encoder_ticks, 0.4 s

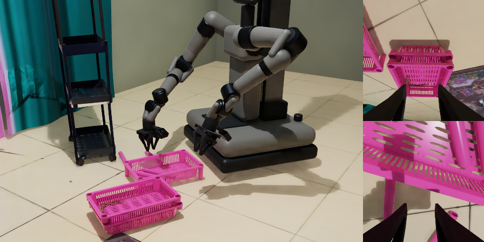R joints -29 20 -57 -87 -46 25 -74, 440 -21 103, -2 6 -100, 92 40 1, 32. L joints -18 101 -49 -135 -82 -13 -31, 343 312 214, 44 6 -89, -13 99 0, 37. Camera 938 1688 881, -33 -88 -34, -93 36 0
1721,2274,1399,1059,1522,2336,1207,32,1839,3193,1494,515,1114,1898,1691,37

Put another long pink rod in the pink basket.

1795,2382,1452,1002,1595,2346,1279,34,1839,3193,1494,515,1114,1898,1691,38
